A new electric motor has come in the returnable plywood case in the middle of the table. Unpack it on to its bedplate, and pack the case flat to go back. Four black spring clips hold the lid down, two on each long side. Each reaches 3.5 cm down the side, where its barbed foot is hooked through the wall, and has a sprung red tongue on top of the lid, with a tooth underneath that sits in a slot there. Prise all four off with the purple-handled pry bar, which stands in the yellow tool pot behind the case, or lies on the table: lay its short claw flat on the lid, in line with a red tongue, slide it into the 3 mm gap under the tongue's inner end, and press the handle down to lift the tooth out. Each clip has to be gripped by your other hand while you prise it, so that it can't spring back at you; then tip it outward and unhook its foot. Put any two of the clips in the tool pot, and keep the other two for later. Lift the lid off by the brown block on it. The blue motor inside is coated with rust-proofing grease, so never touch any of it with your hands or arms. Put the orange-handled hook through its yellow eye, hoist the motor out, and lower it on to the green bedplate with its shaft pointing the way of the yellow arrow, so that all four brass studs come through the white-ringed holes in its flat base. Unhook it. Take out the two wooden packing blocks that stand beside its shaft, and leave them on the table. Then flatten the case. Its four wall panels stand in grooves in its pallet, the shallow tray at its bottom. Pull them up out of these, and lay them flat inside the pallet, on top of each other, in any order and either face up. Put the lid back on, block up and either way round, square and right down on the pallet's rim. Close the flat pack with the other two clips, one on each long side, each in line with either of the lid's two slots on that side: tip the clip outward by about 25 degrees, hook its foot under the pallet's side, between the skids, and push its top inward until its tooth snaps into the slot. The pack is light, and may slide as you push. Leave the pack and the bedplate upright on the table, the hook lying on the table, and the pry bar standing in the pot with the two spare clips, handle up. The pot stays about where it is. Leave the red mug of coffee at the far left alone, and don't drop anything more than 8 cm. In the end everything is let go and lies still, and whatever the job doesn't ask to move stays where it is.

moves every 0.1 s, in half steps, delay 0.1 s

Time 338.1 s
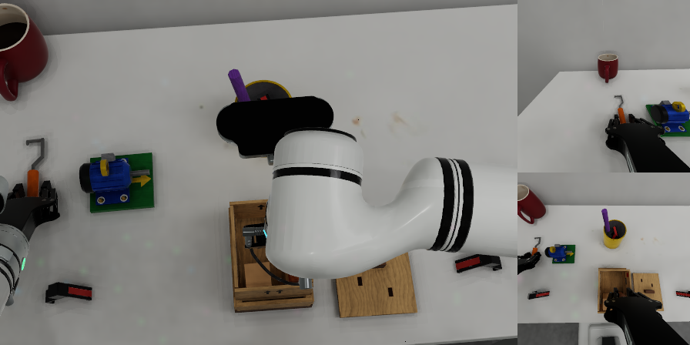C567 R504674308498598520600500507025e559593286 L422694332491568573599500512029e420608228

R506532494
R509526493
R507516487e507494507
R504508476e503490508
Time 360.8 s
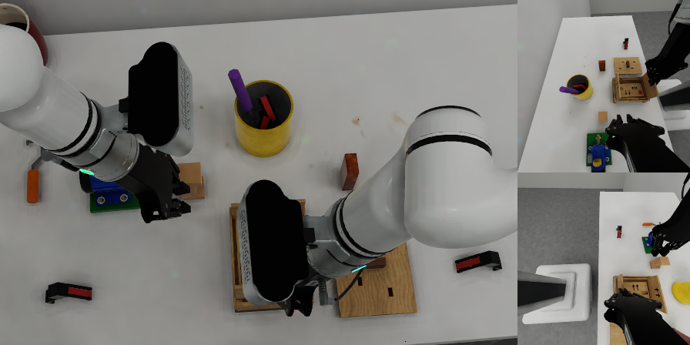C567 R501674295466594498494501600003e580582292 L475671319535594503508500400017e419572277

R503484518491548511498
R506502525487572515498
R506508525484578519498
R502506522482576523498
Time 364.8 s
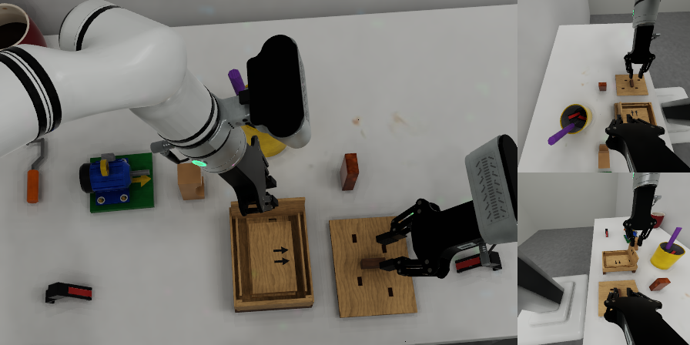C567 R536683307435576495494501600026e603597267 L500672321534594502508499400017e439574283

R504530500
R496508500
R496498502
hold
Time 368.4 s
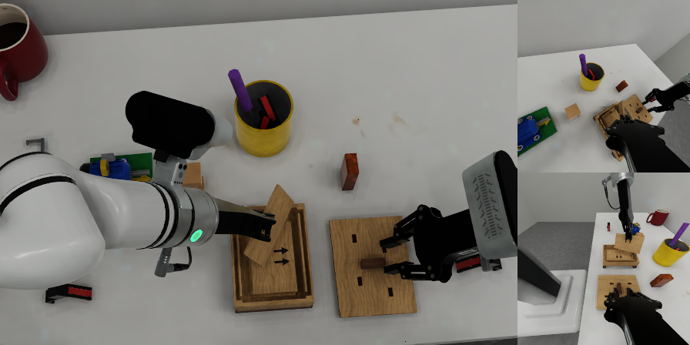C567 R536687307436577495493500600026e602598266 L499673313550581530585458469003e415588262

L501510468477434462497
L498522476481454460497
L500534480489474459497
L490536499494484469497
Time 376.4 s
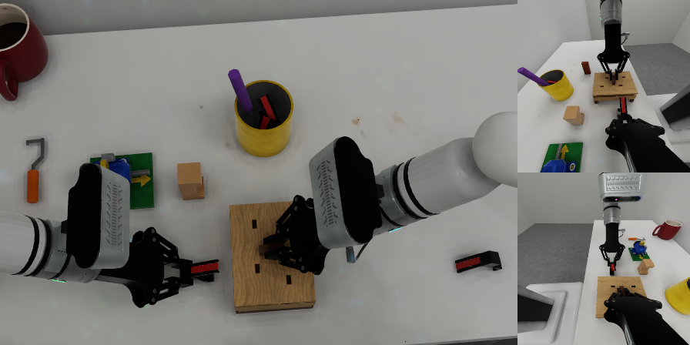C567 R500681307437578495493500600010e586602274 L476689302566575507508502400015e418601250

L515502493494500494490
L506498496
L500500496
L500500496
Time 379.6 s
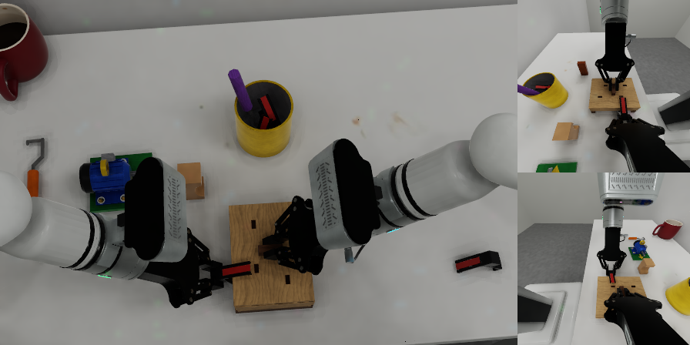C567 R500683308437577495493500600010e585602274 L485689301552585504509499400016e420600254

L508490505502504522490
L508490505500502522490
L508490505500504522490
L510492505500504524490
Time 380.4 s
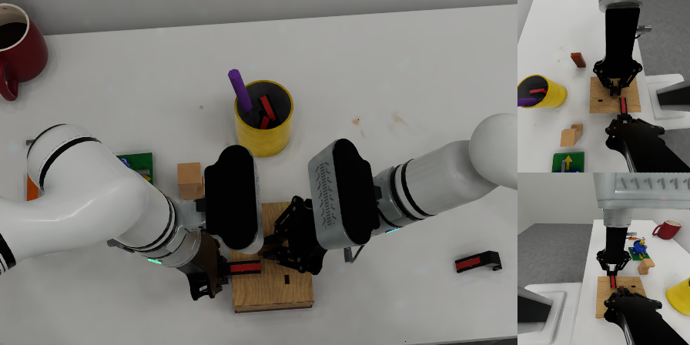C567 R499683308437577496493500600010e585602274 L486687302523597502508500400016e426595265

R504502500 L504502496501502492490
L504502496501498492490
L504500498
L506500500
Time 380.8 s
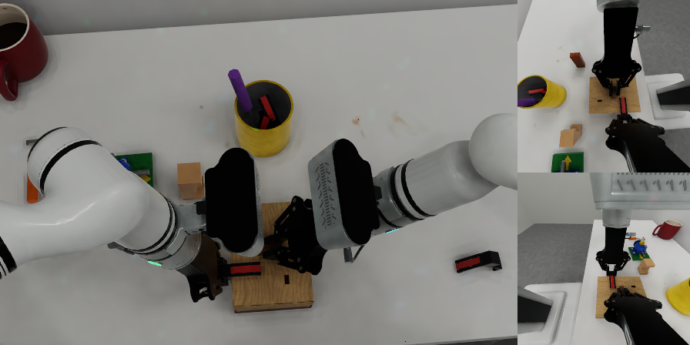C567 R499683308437577495493500600010e585602274 L486687302525597502508500400016e426596265

L506500500
L504500500
L504500500
L504500500
L504500500
L504500500
L504500500
L504500500
L504500500
hold
R502502500500498500514 L504500500500500498514
R502502500500498500505 L504500500500500498513
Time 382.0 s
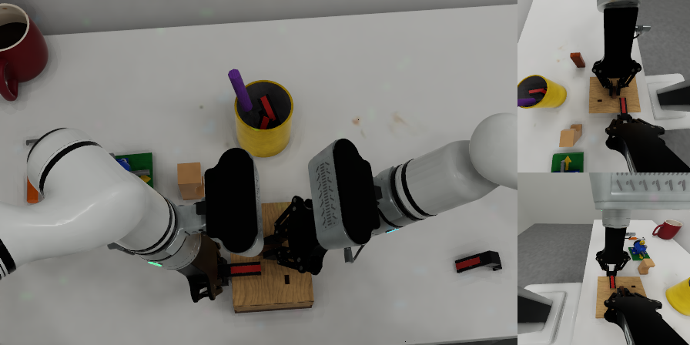C567 R500683308437577495493500600011e585602274 L486687302526597503508501400016e426596264

L500500498500500500510
R496496502 L496500498
R496496502 L496500498
R496496502
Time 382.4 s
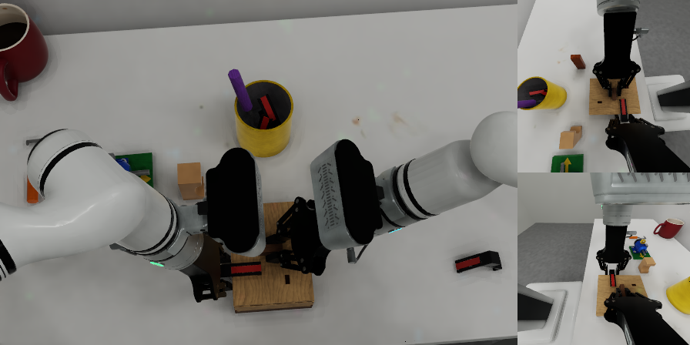C567 R500684307437578495492500600015e585602274 L487687302527596503508501400027e426596264

R496498500
R496496500 L494486500
R496494500 L490470499
R510480501 L507462511501500482500
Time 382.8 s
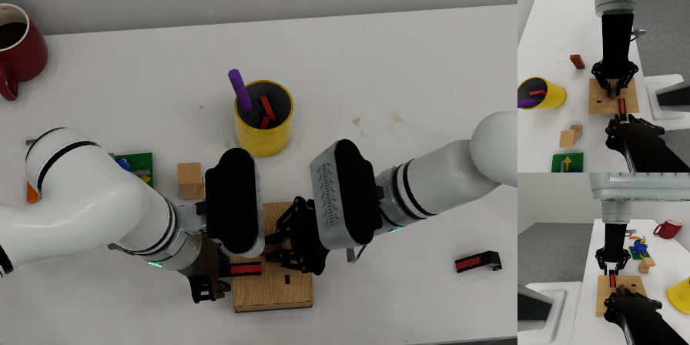C567 R500683308437577495492500600015e586601274 L486684301526596502508500400027e424595263

R524468502 L526464520503500464500
R554472504511502485514 L536476527502496456500
R576478504520504472514 L542486527502496454500
R590490505529502462510 L538492521499494462500
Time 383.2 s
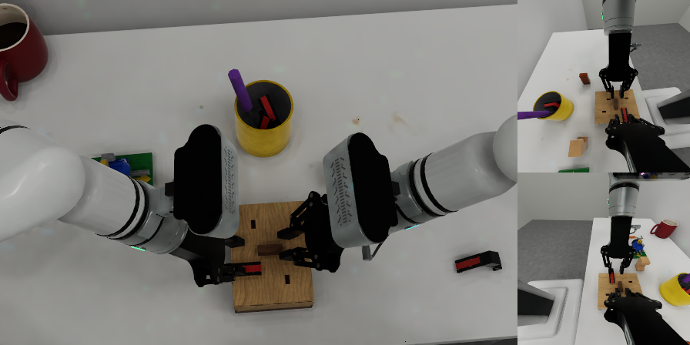C567 R508677307444583501494495600026e593599273 L493678306553585504505502400027e421596260

R594500508532504454500 L533494513498496470500
R592502501528506450500 L520496506499498484500
R592500503524508452500 L508500501496496496500
R592500503516508449500 L504498500
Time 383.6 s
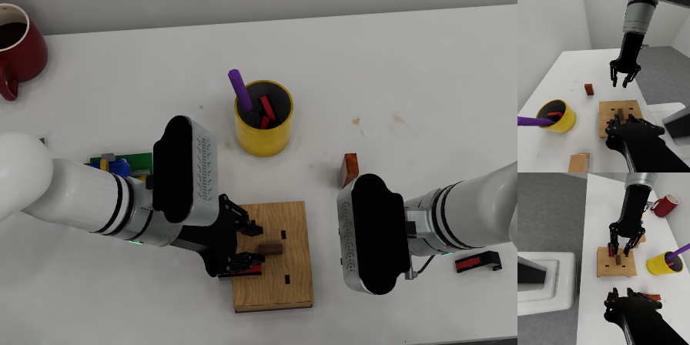C567 R526678308472594518496480598028e597595274 L497678308563577505507500400027e423599258

R590500499508510448500
R584498499500508448500
R587500497494508447500
R582498499486508449500
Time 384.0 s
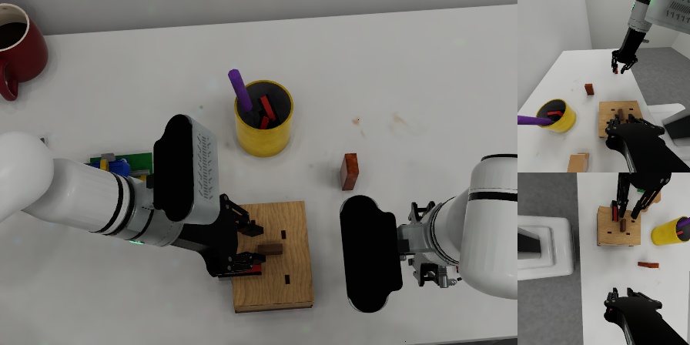C567 R548679308515596522494479598028e587594281 L497678308563577505508500400027e423599258

R581500494480506450500
R577502496478504452500
R575506494476502452500
R543522495486502471500
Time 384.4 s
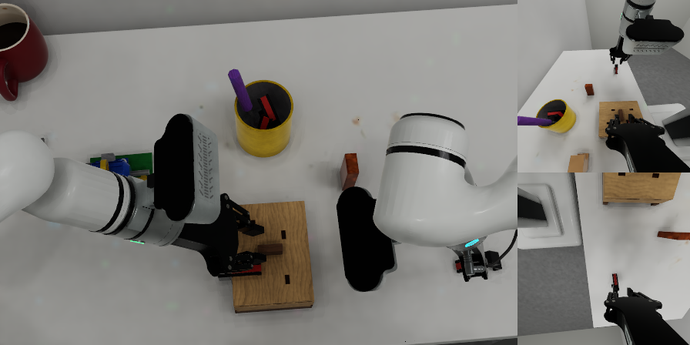C567 R566679307550586506493497600028e575593286 L497677308563577505508500400027e423599258

R512538495495500490500
R498528496
R498508498
hold
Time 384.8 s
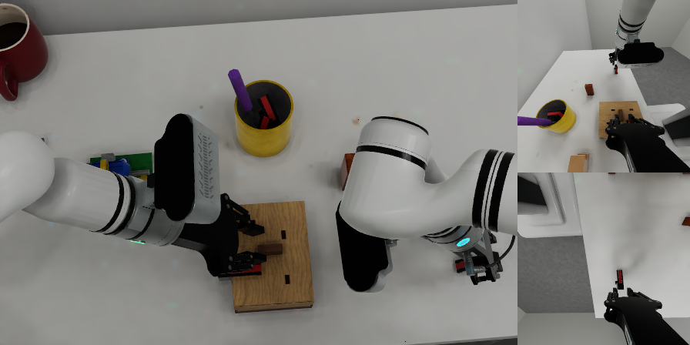C567 R568684307554584504493500600028e568594285 L497677308563577505508500400027e423599258

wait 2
R504510500 L508510501
R510520501 L516520501
R514524499 L520526502
R514524499 L520524504502498498500
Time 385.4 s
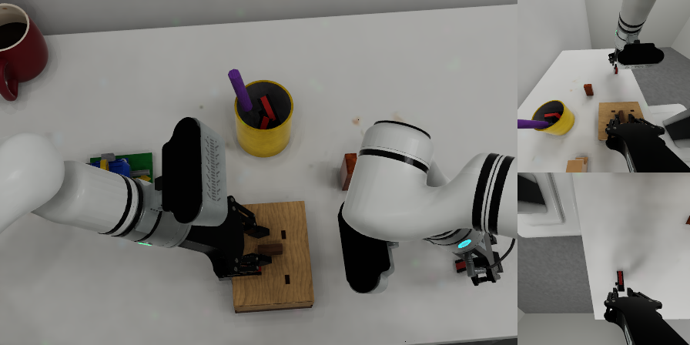C567 R569687307554584504493500600028e568595285 L500680308564577504507500400027e425600258

R508514499500500500479 L512516503
R502506498500500500479 L506510500
R498502500500500500487 L500506502500500500472
R498502500500500500492 L498504502500500500472
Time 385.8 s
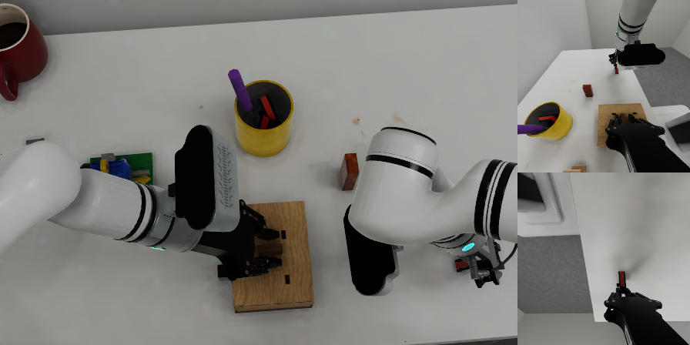C567 R570688307554584504493500600016e569596284 L502683308564577505507500400016e428601258

R498502498500500502492 L498500502500498500484
R498502498500500502492 L498500500500500500491
L498500502500500500491
L498502502500498500491
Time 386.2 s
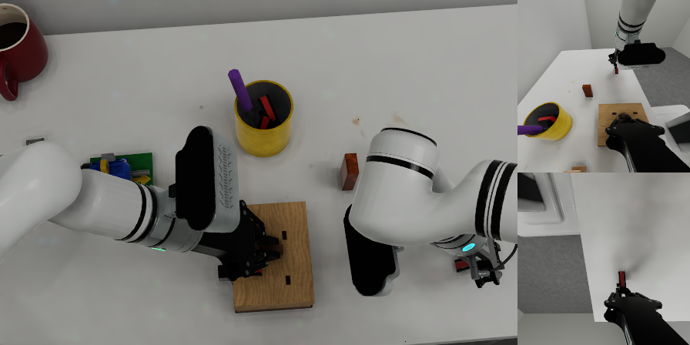C567 R570688307554584504493500600016e569596284 L502683308564576505507500400010e428601258

hold
hold
R494480500500500504490
R490460497499500508490 L498502500
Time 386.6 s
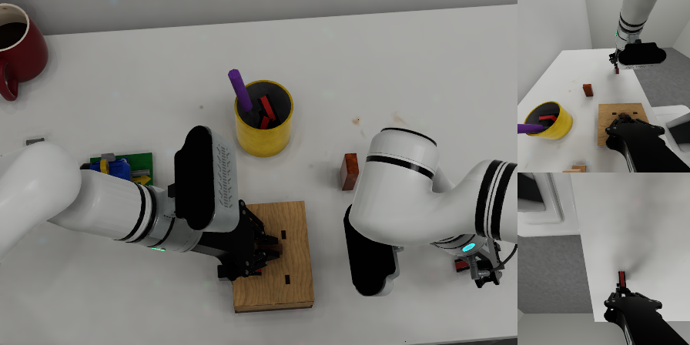C567 R569688306552585504493500600016e572595284 L502683308564576505508500400010e428601258

R472470498498500528490
R454490496496500548490
R448502496498502556490
R450506494498502556490
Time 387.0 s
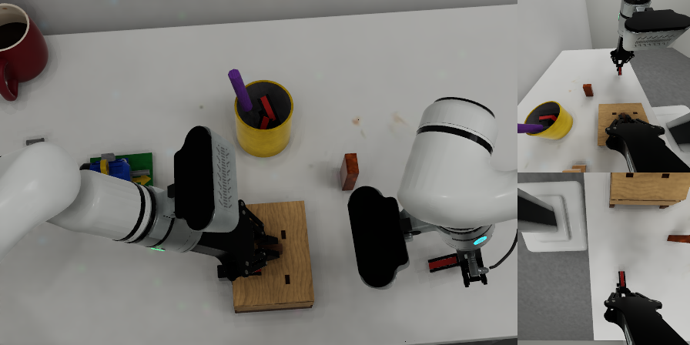C567 R558685305524597502492500600016e585593282 L502683308564576506508500400010e428601258

R448510492496502556490
R446510494496502556490
R444508494496502556490
R445508490495502558490
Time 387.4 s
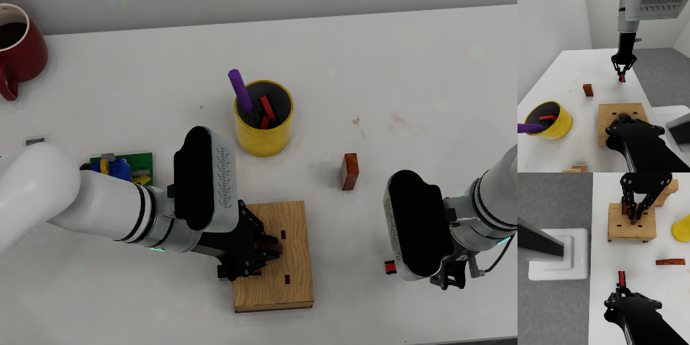C567 R546687304487599499491500600016e598594274 L502683308564576506508500400010e428601258

R445510490493504558490
R445512490494506556490
R437510489493506558490
R433508485491504557490 Le497492508
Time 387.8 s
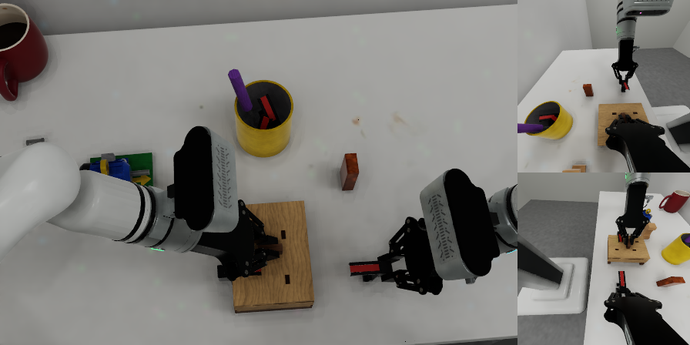C567 R533689302443582496490498599016e601600264 L502683308564576506508500400010e427601258

R441506487492504550490 Le497492508
R447502486491502539490
R467498491494500522490
R482494495497500508490
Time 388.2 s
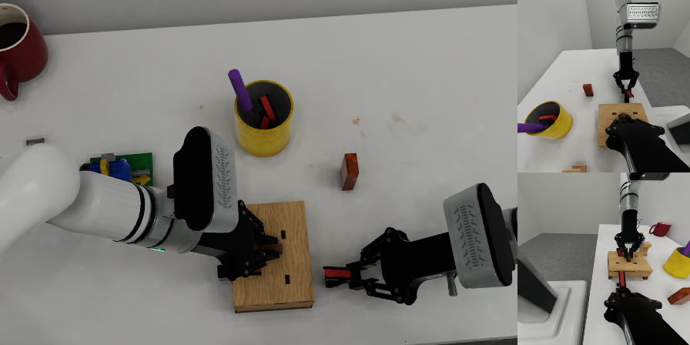C567 R524691301424564494492500600016e593605264 L502683308565576506508501400010e427601259

R494494498
R498496498
hold
hold
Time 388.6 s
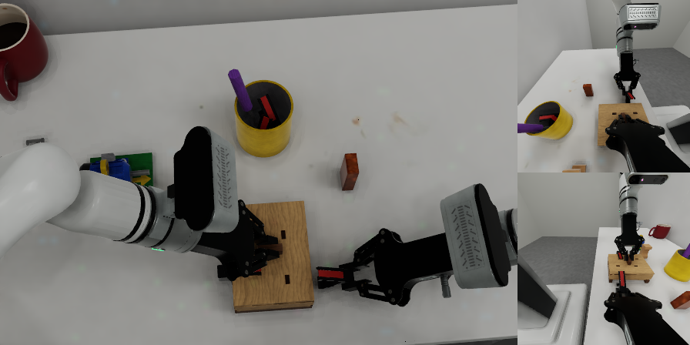C567 R523690301423564494493500600016e592606264 L502683308564576506508501400010e427601259

R490500497500498494490
R482502499499500486490
R484504501501498490490
R492510501
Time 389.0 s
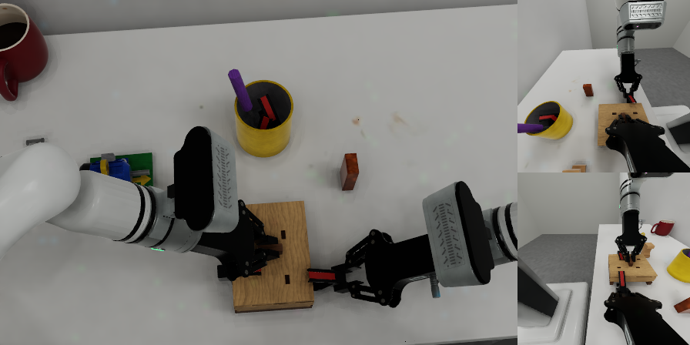C567 R521690300426567494493501600016e593606263 L502683308564576506508501400010e427601259

R492508499
R484502497
R484500497
R486500497
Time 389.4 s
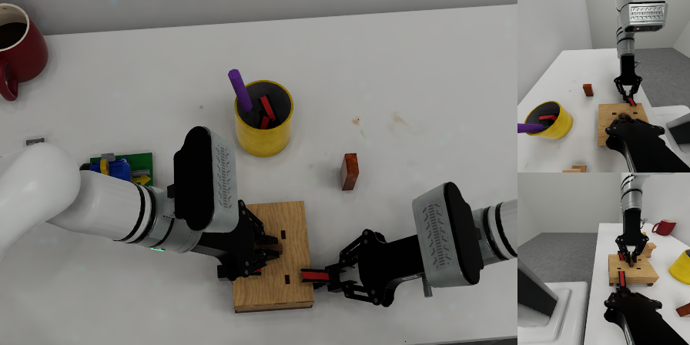C567 R518691300427568494492501600016e592606263 L502683308564576506508501400010e427601259

R490496497503500490490
R494494500502500480490
R496492500506498478490
R496490500506496478490
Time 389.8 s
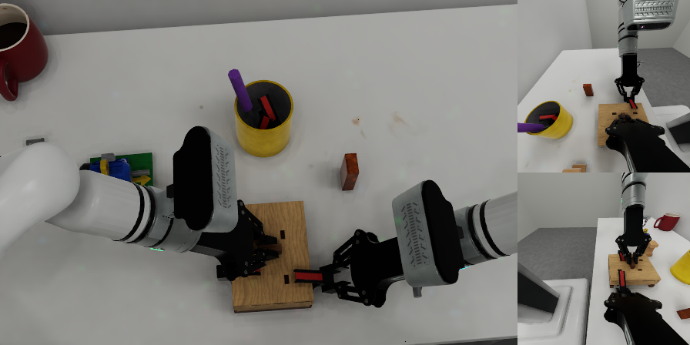C567 R517690300435576495494502600016e594604264 L502683308564576506508500400010e427601259

R496490500504496478490
R494490500504496476490
R494492500504496476490
R492492499506496476490e480496524
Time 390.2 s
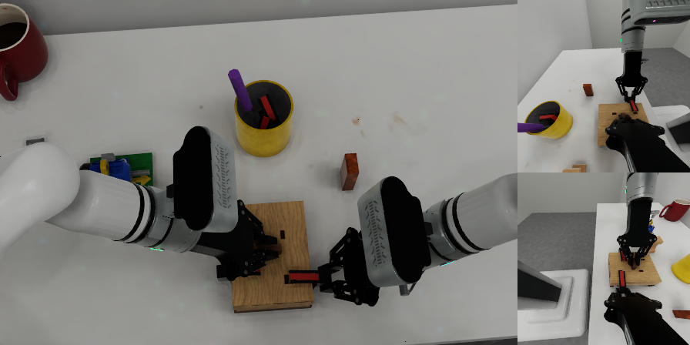C567 R517689300449586495494502600016e594602268 L502683308564576506508500400010e427601259

R492490499504496476490e472498524
R490492499504496476490
R492494499503496482490
R494496498503496486490
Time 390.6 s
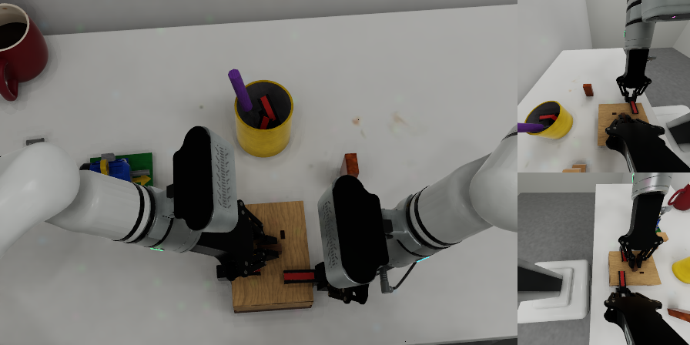C567 R516687300464593497493501600016e590601273 L502683308564576506508500400010e427601259

R496500500500498496490
R498502502499496508490
R500502502499500508490
hold
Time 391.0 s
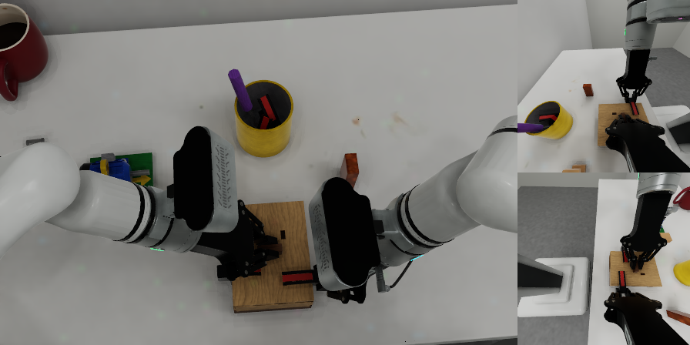C567 R516688300463593496492501600016e589600274 L502683308564576506508500400010e427601259

hold
hold
hold
R498500502500500500514 L500500500500500500514
R498500502500500500514 L500500500500500500505
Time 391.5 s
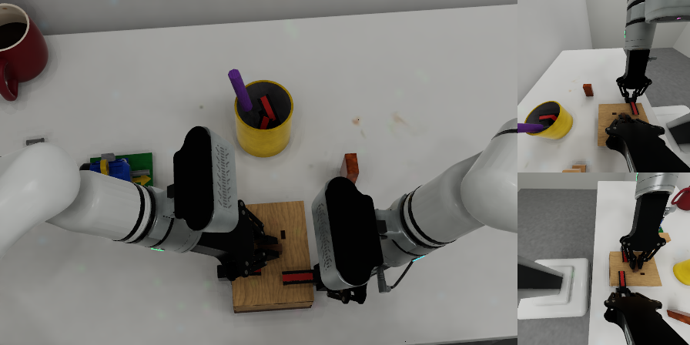C567 R516688300463593497492500600017e589600273 L501683308564576506508501400011e427601259

R500500502500500500511
L504496502
L504496502
L504496502
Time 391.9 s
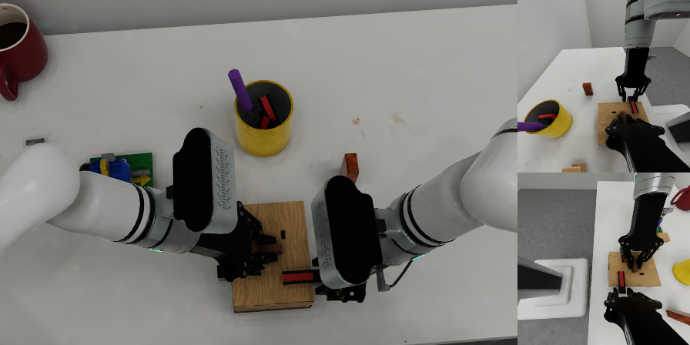C567 R516688300463593497492500600028e589600274 L501683308564577505508500400015e427601259

L504496502
R508480501 L504496500
R516460501 L502496500
R538440521 L492486499
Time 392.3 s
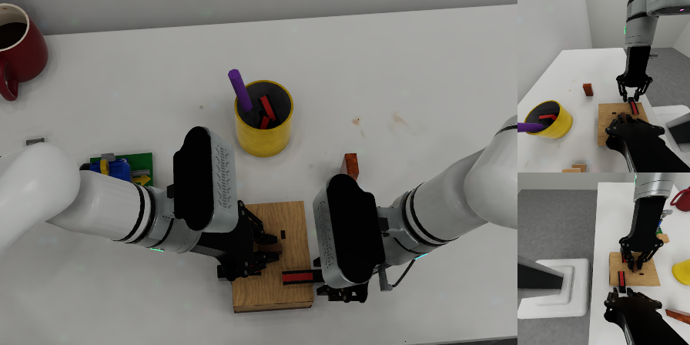C567 R517685300463593496492501600028e591599274 L502683308564576506508500400015e426600259

R557428537 L480476498
R553440540 L458462497
R542456529 L442452495
R521478514 L432450497500500502500
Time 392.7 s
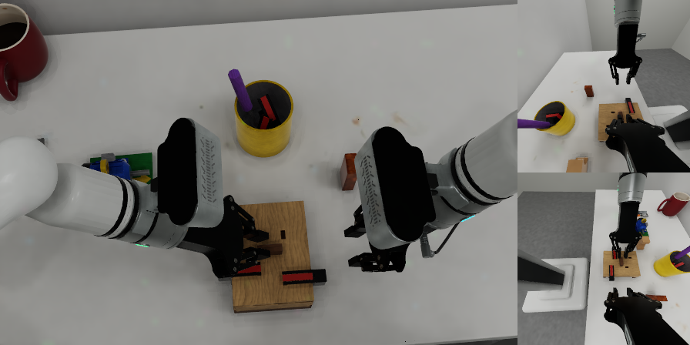C567 R526672306463593496492501600028e597593276 L496675308565576506508501400015e420598257

R509492507 L430452494
R502500498 L444464496498500504500
L458474497
L480486498
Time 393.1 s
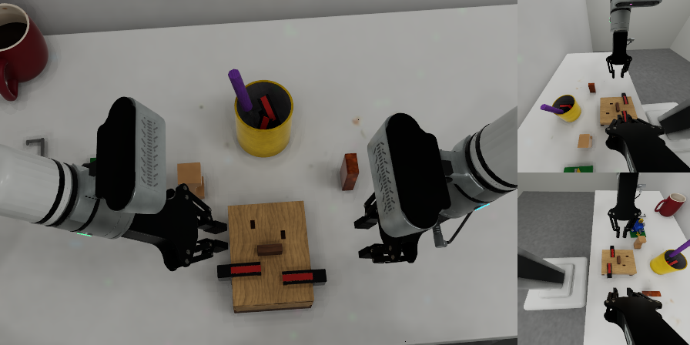C567 R527671307463593497492501600028e599591277 L485667307564577505507500400015e413593255

L492496499
L496502496
L496500496
L498500498
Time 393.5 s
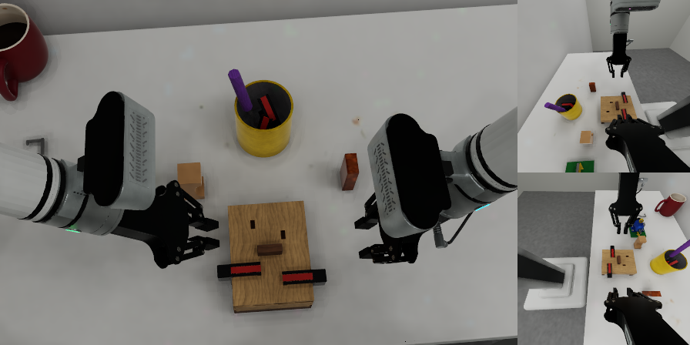C567 R527671307463593497492501600028e599591277 L484666307564577505508500400015e411592255

hold
hold
hold
hold
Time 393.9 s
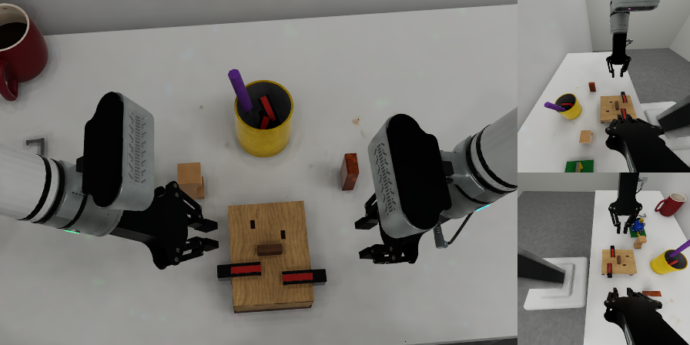C567 R527671307463593497492501600028e599591277 L484666307564577505508500400014e411592255

hold
hold
hold
hold
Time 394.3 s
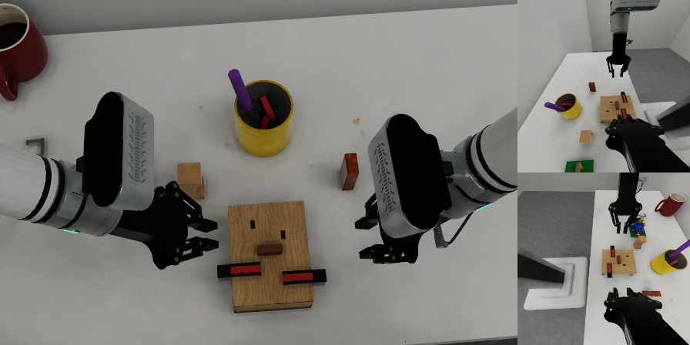C567 R527671307463593497492501600028e599591277 L484666307563577505508500400015e411592255

hold
hold
hold
hold
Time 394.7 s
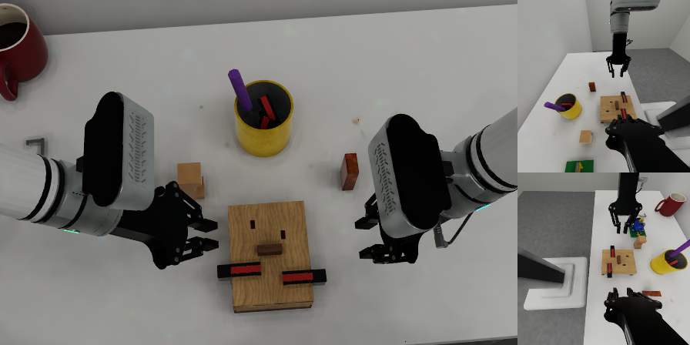C567 R527671307463593497492501600028e599591277 L484666307563577505508500400015e411592255

done
